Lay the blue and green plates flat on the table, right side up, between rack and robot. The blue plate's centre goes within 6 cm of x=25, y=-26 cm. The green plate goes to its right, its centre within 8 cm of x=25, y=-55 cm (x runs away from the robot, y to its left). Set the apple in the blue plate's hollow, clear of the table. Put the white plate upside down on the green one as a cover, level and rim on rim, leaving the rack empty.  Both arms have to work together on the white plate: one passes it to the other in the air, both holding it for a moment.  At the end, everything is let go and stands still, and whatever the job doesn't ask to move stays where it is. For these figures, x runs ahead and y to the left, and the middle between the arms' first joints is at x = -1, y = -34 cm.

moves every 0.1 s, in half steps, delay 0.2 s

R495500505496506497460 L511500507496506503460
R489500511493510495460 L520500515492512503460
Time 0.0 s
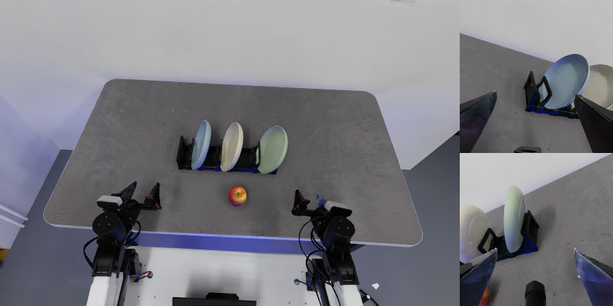C557 R564695336486527595588547500086 L435688341526513596593468480086

R485492526484528488474 L545492532487528508474
R479486537480540483493 L565486546483540512493
R480482543479552479500 L578482552482548515500
R480486545477556479500 L582484556482552517500
R476488544475554479500 L582488556480554517500
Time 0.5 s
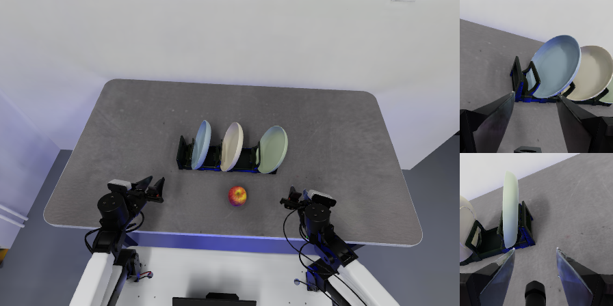C557 R556695342506544590592533478046 L447689349545531584588468464046

R475494540473554479500 L582492554478554517500
R474496536471552478500 L582498552474552518500
R476498533471552476500 L581500550472552516500
R478498531470550474500 L563504536478542513500
R477496527468550472500 L545506522481534511500
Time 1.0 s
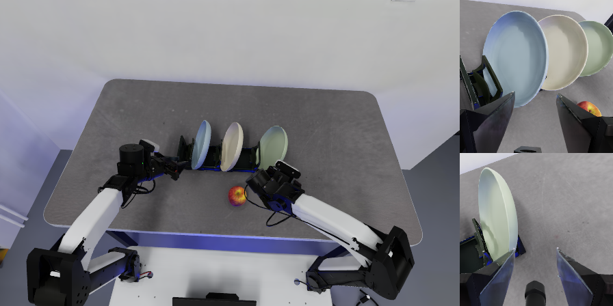C557 R545694354546559566579507439046 L466687364569552550570467437046

R486494518474540475500 L523504507489520506500
R497498506479532481500 L508504497496510503500
R506496499486518488500 L503502496
R511498494493508491500
R511498494495502493500
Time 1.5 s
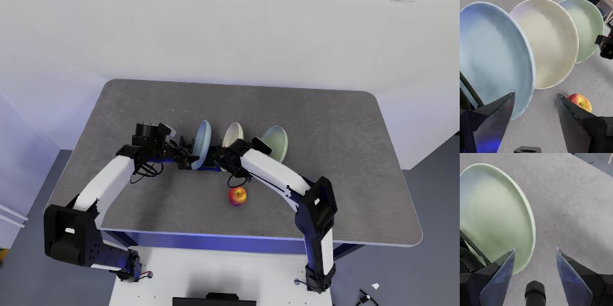C557 R539693361569560540558486420046 L472688367573559535562464431046

R508500497497500494500
R508500497497500494500
R508500499497500494500
R508500499
R504500499
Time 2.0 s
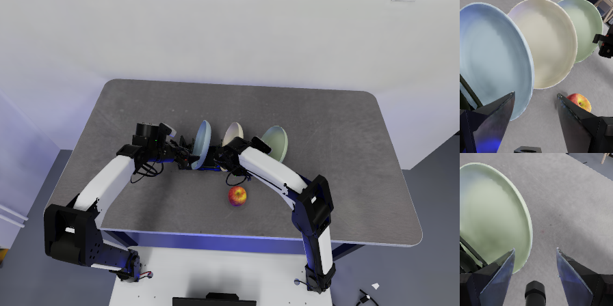C557 R540693360570560538558484420046 L472688367573559535562464430046

hold
hold
hold
hold
R505504507500500500482 L505504505500500500483
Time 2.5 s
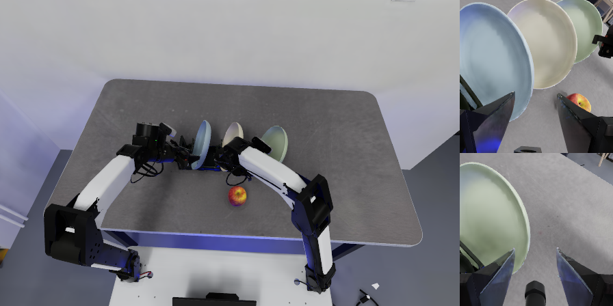C557 R540693360571559538557483420046 L472688367573559535562464430046

R508510515500500500482 L510508513500500498483
R518520528500500500491 L521514523500500498491
R523528535 L530518530
R522526531 L528518527
R517520524 L519516522
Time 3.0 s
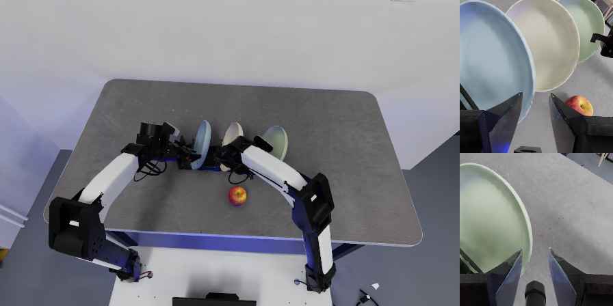C557 R544696364572559537557483419029 L476691370574559533560463429029

R508510513500498502493 L508506513502496500492
R501500506502498502493 L499500508502496500492
R496496503502498502489 L497498506502496500488
R496494501502498502492 L495500505500496500492
R496494501502498502482 L494500503500498500482
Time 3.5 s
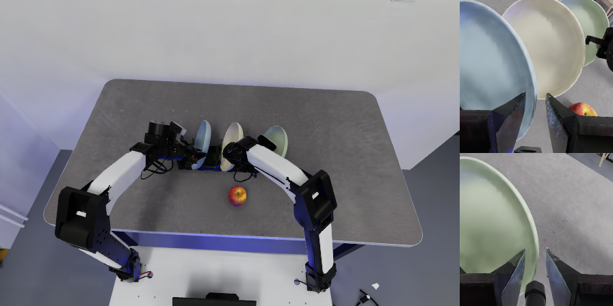C557 R546699366572559537557482420019 L479693372574558533560463429018

R496494501502498502485 L494500503500498502486
R496496503500500502495
R496496503500500502495 L496502501
R500488502500500502495 L498492500
R504482499 L502484500
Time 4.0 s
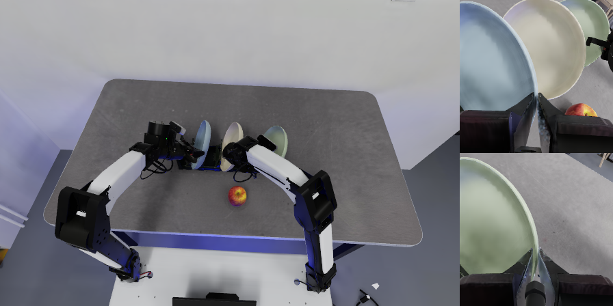C557 R546699366571559538557482420006 L479692372574558534560463429004

R514458496 L508460497
R524438495501500504496 L515438494501500504497
R531418492501500508496 L521414491503500508498
R535412487501500510496 L524408487503500510498
R530426486499500508496 L520424483501500510498
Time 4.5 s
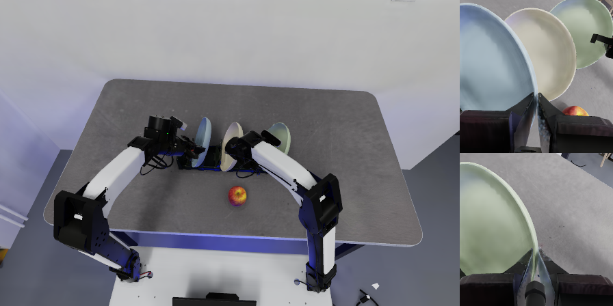C557 R549688366569561539558485420005 L481682372572561534563466430004

R524444487497500506496 L514444486499500508498
R513472492 L509472491
R505490495 L505492495
hold
L504498501
